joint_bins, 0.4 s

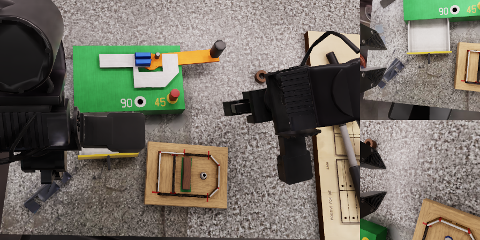R joints -59 -37 64 -89 73 -71 48, 447 -127 56, 21 14 -97, -52 86 1, 38. L joints -91 50 -104 -132 127 72 51, 228 158 127, 1 0 -100, -94 -34 0, 30. Camera 142 55 866, 28 -9 -96, 30 -94 18

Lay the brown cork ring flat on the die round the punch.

101 138 147 158 188 120 47 97 128 128 128 128 128 128 128 75
